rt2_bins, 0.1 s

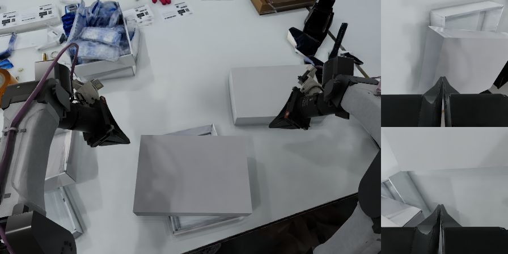R 387 -309 84, 45 39 -80, -44 -69 -58, 0. L 418 107 151, 13 -56 -82, 2 -82 56, 0. Camera 112 20 703, 46 -13 -88, -27 -96 0

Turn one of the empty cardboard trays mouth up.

0 123 134 135 129 134 128 255 128 128 128 128 128 128 255
